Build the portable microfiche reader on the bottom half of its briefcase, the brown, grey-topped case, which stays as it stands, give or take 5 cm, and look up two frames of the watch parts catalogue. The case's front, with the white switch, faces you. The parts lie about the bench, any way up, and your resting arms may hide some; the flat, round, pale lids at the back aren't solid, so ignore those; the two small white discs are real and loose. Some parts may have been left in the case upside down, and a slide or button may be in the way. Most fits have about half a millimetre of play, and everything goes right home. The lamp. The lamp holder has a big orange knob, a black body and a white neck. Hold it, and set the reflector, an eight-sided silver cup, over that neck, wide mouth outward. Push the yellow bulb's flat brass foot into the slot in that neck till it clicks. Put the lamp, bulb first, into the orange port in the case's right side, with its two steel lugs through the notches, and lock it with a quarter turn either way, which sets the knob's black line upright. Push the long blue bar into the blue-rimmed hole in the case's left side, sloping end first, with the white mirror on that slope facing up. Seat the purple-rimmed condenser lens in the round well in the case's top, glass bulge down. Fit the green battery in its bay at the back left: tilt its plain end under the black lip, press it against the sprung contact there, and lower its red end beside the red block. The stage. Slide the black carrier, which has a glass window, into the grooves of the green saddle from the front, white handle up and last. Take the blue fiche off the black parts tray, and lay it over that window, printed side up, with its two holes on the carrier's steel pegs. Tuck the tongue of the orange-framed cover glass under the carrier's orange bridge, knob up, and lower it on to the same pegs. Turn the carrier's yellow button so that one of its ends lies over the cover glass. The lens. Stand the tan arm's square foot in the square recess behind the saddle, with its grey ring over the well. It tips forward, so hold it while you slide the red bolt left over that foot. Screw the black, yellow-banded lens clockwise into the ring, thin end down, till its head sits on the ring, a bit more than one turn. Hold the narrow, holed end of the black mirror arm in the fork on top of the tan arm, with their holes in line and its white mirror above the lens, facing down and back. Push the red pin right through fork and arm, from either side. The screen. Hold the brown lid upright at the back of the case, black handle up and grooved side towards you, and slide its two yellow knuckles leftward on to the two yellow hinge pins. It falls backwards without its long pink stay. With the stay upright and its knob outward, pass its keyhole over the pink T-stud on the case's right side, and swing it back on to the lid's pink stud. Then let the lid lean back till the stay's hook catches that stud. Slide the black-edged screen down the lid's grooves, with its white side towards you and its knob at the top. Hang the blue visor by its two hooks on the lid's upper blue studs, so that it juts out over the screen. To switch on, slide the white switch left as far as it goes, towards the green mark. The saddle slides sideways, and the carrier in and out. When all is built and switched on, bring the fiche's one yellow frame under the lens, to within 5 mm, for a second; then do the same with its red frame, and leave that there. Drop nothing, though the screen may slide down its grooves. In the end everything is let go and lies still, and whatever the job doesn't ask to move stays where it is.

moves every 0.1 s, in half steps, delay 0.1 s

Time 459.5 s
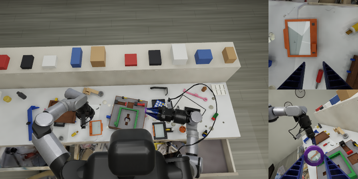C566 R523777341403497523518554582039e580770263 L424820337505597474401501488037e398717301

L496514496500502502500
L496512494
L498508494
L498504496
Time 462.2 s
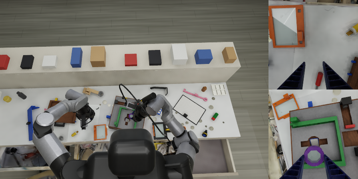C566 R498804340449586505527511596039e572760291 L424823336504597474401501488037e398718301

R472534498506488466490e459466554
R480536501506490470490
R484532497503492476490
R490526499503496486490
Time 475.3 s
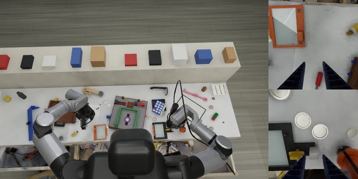C566 R574830324502600501600498506035e607738278 L424823336504597474401501489037e398718301

R500514498
R500514498
R500512500
R500506500
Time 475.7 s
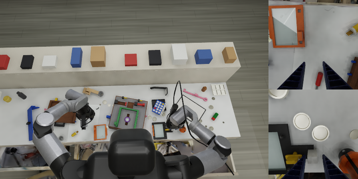C566 R574833324502600501600498506034e606739278 L424823336504597474401501489037e398718301

hold
hold
hold
R498500500500500500466
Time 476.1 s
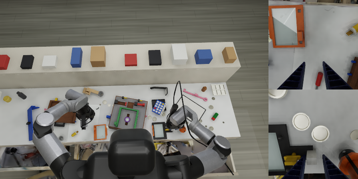C566 R574833324502600501600498506034e606740278 L424823336504597474401501489037e398718301

R498500500500500500466
R500500500500500500480
R500500500500500500483
R500500500500500500483
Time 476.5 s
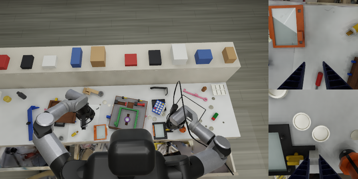C566 R574833324501600501600498506018e606739278 L424823336504597474401501489037e398718301

R500500500500500500483
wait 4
R498472498
R496446498
R474428495500512500490
R455424485500524502490
R435430476502530502490
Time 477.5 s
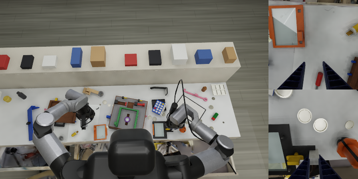C566 R571823322502600500600498498018e608736278 L424823336504597474401501489037e398718301

R431440472502534500490
R427456472500532500490
R433468474500530500490
R451478483500520502490
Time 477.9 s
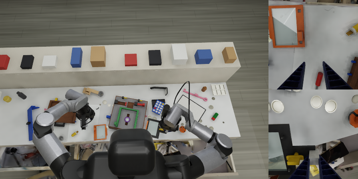C566 R558812316503600499596497472018e606736281 L424823336504597474401501489037e398718301

R453486481500522502490e489496523
R441488475500530500490e482498529
R455492477500518500490
R453496479500520500490
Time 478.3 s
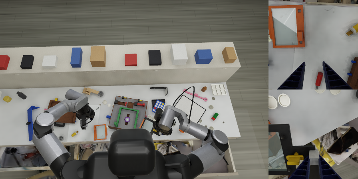C566 R547809312502600499589498454018e603738286 L424823336504597474401501489037e398718301

R445498477500532498490
R453498479500518502490e482494529
R455498479500520500490e484484533
R447498477498530498490
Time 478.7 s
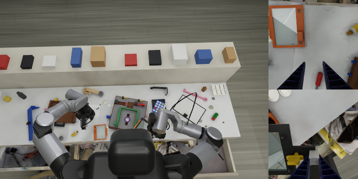C566 R537809307502600498579497438018e598741290 L424823336504597474401501489037e398718301

R453498479498518502490
R457498482500520500490
R443500475500532498490e460504534
R453498477500520502490e472486534
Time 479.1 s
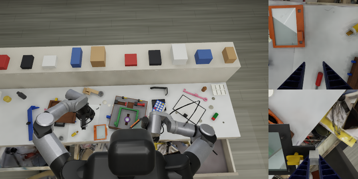C566 R527809302502600497564496423018e591744294 L424823336504597474401501489037e398718301

R459498482500518500490
R445500475500530498490
R453500479500520500490
R457498480500520500490e464490530
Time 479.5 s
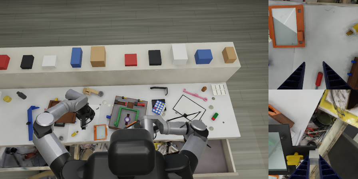C566 R517809298502600496549496413018e582745300 L424823336504597474401501489037e398718301

R445498477500532500490e450490535
R457498482500520500490
R457500482498520500490
R443500477500530498490e441502521
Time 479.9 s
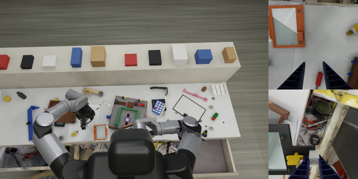C566 R507809293501600495532495405018e574746304 L424823336504597474401501489037e398718301

R455500479500520500490e455486526
R459500482500520500490
R447500477498532498490
R455498479498520500490e451492515
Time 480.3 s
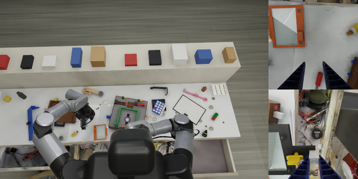C566 R497809288501600495512495401018e564746307 L424823336504597474401501489037e398718301

R463502486500518500490e459480518
R463502488502522498490
R461502484500518500490
R472502490500514500490
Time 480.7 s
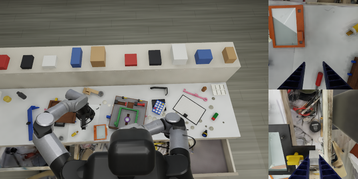C566 R488809285500600494497494400018e554745309 L424823336504597474401501489037e398718301

R484510497500510500490e481472517
R492516502e491464522
R499516510502502498490
R498514506
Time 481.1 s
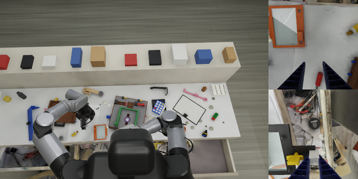C566 R484811284499600494491494401018e550742311 L424823336504597474401501489037e398718301

R498514504500504500490
R496514502e496488508
R496512502e493484510
R498508506500502498490
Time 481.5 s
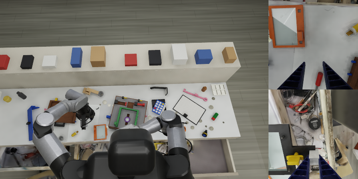C566 R483814284499600494489494401018e550742311 L424823336504597474401501489037e398718301

R500506502
hold
hold
hold
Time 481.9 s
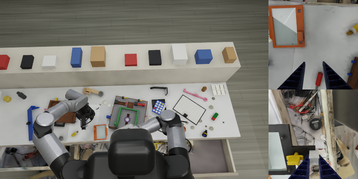C566 R484815285500600494488494401018e549741312 L424823336504597474401501489037e398718301

hold
R502502504502500500490
R506506506
R506506504
R504504506
R504502508502498500490
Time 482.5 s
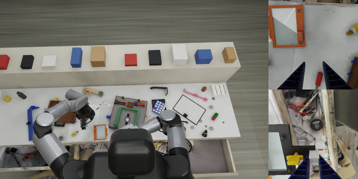C566 R484816286500600495488495401018e550741312 L424823336504597474401501489037e398718301

R503502510
R503502510
R504502508
R506502506
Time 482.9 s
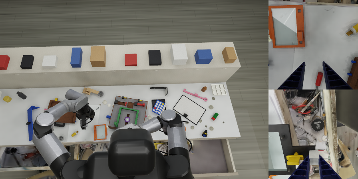C566 R485816287500600496489496401018e550741312 L424823336504597474401501489037e398718301

R504500504
R502500502500502500490
R496500504500506500490
R494500506500508500490
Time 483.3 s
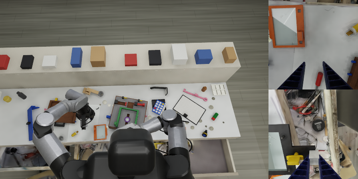C566 R485817288500600496487496401018e551741312 L424823336504597474401501489037e398718301

R492500506502506500490
R492500506502506500490
R494502506
R498504506
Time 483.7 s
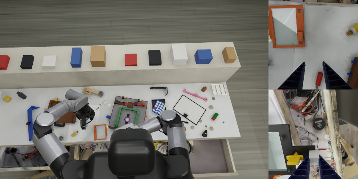C566 R484817288500600496483496402018e550741312 L424823336504597474401501489037e398718301

R498504504
R498504504
R500502506
R502500506
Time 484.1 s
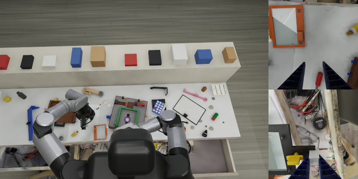C566 R483817289500600496482496402018e550742312 L424823336504597474401501489037e398718301

R502500508
R502500508
R501500512
R501502516e504488506
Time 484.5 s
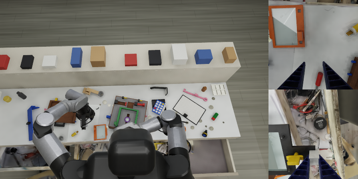C566 R483817290500600496483496402018e550741312 L424823336504597474401501489037e398718301

R503502516502502500490
R505502516
R503500510
R503500512
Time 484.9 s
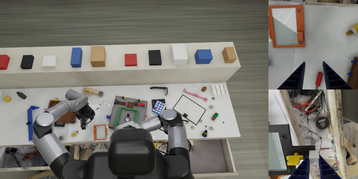C566 R484818292499600497482497402018e551740313 L424823336504597474401501489037e398718301

R503500514502500500490
R503500512
R502500506
R502500504
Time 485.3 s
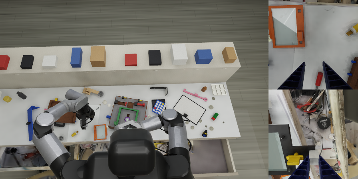C566 R484818294499600497482497402018e552739313 L424823336504597474401501489037e398718301

R502500504
R500500504
hold
hold
hold
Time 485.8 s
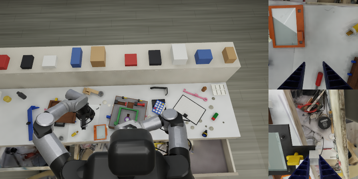C566 R484818294499600497482497402018e552739313 L424823336504597474401501489037e398718301

hold
R502500506502500498508
R503502512
R503502512
R501500510
R501500512
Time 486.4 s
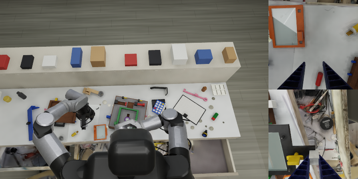C566 R485818296500600499482499402018e552739313 L424823336504597474401501489037e398718301

R501500510
R501500510
R501500510
R501500510
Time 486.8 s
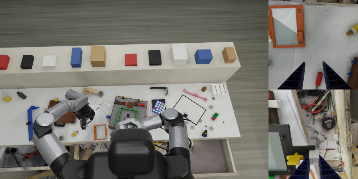C566 R485818299500600499482499402018e553738313 L424823336504597474401501489037e398718301

R502500508
R501498510
R502498508
R501500510
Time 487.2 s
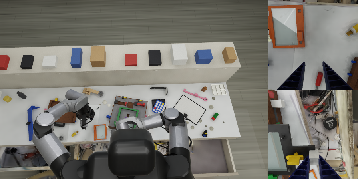C566 R485818300500600499482499402018e553738314 L424823336504597474401501489037e398718301

R501500516
R503500518
R503500516
R503500518
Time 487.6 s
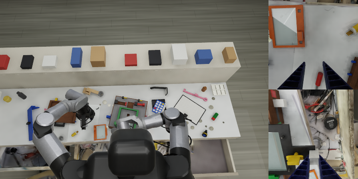C566 R486818302500600498483498402018e554737314 L424823336504597474401501489037e398718301

R503500516
R503498514
R503500514
R501500514
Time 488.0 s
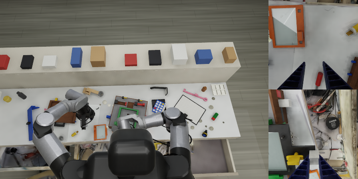C566 R486818304500600498483498402018e555737314 L424823336504597474401501489037e398718301

R503500518
R501500514
R501500512
R501500510e504508496
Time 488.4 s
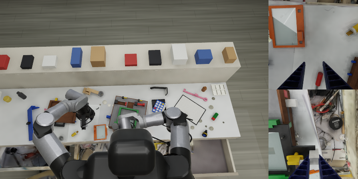C566 R487818308500600499482499402018e555736314 L424823336504597474401501489037e398718301

R501500510e504508496
R501500510502502500500
R503500514
R503500512
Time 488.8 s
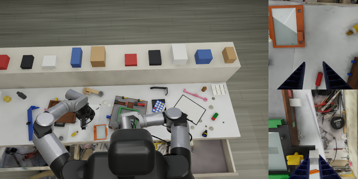C566 R487818310500600499482499402018e556737314 L424823336504597474401501489037e398718301

R501500510
hold
hold
hold
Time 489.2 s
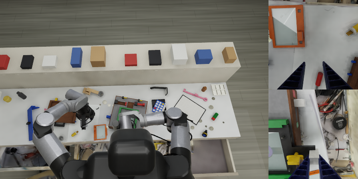C566 R487818311500600500482500402018e556737314 L424823336504597474401501489037e398718301

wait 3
R500500500500500500514
R500500500500500500512
R500500500500500500507
hold
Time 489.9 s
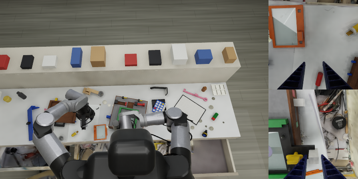C566 R487818311500600499482500402029e556736314 L424823336504597474401501489037e398718301

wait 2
R500476500
R500454500
R498446502500490500500
R500450504500482500500
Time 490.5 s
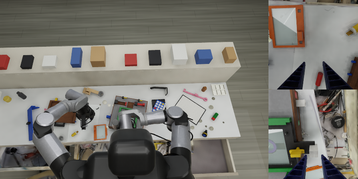C566 R487812311501600499483499401029e556734315 L424823336504597474401501489037e398718301

R500470508502474500500
R500490508500466500500
R502500506498464500489
R503502510500466500489e502504498
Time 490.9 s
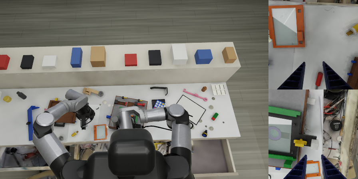C566 R487807313500600499505499400027e556730317 L424823336504597474401501489037e398718301

R504502508500466500494e502506498
R502502506500466500500
R500502506500466500500
R502502506500466500500
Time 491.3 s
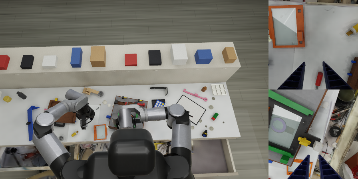C566 R488807315500600500531500405019e556730317 L424823336504597474401501489037e398718301

R502502506500466500500
R502502506500466500500
R502502508500466498500
R502502508500466498500
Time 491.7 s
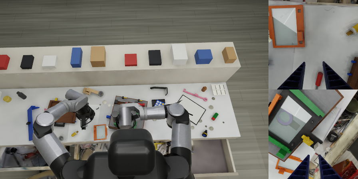C566 R488808316500600500555500417019e556728317 L424823336504597474401501489037e398718301

R502502508500464500500e496506498
R502502506500464500500e496508498
R500502506500466500500
R500502506500466500500
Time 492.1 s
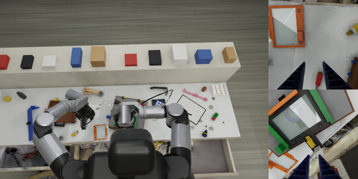C566 R489808318501600500576500435019e555728317 L424823336504597474401501489037e398718301

R502502506500466500500
R502504506498466498500
R502502506498464498500
R502502508500464500500
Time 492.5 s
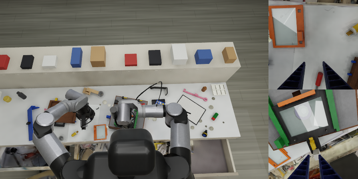C566 R489808320501600500590499457019e553727318 L424823336504597474401501489037e398718301

R502502508500466500500
R500502506500466500500
R500502502500480500500
Re498510498
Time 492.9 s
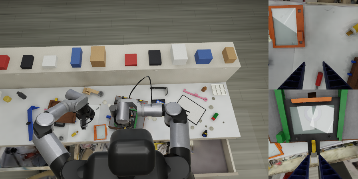C566 R489808322500600500598500480019e552726318 L424823336504597474401501489037e398718301

hold
hold
hold
hold
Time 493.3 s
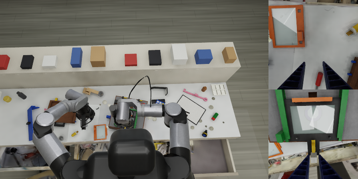C566 R489808322500600500598500481019e552727318 L424823336504597474401501489037e398718301

R500508500
R500516500
R500522498
R500516498
R500514500500498500500
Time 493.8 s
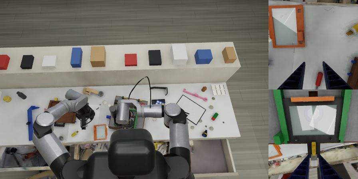C566 R489811321500600500598500481019e552729317 L424823336504597474401501489037e398718301

R498516500
R500520498500498498500
R500514500
R500512500
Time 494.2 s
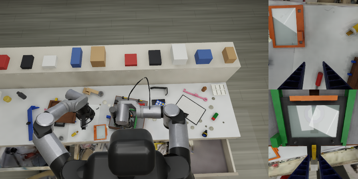C566 R489814322501600501599499483019e551730317 L424823336504597474401501489037e398718301

R500514500500498500500
R500516498
R500514500
R500512500
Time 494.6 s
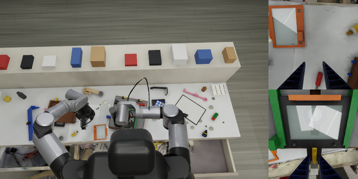C566 R489816322501600501599499484019e550731316 L424823336504597474401501489037e398718301

R500508500500498500489
R500502498500498500489
R500500498500500500494
hold
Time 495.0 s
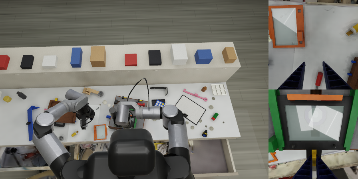C566 R489818322501600501599499485009e550732316 L424823336504597474401501489037e398718301

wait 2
R500500500500484500500
R500500500500468500500
R500500500500464500500
R500500500498464500500
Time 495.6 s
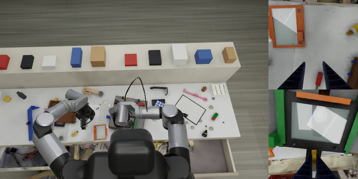C566 R488818322501600501600499500009e549731316 L424823336504597474401501489037e398718301

R500500500498464500500
R500500500500466500500e494506498
R500500500500464500500e494506498
R500500500500464500500
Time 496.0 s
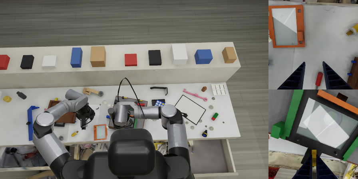C566 R488818322500600500596500528009e548731316 L424823336504597474401501489037e398718301

R500500500500464498500
R500500500500464498500
R500500500500464500500
R500500500500464500500
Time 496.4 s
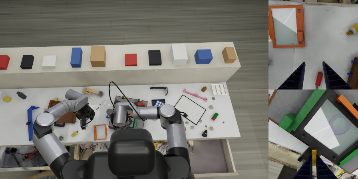C566 R488818322501600501585499553009e547730316 L424823336504597474401501489037e398718301

R500500500500464500500
R500500500500464500500
R500500500500464500500
R500500500500464498500
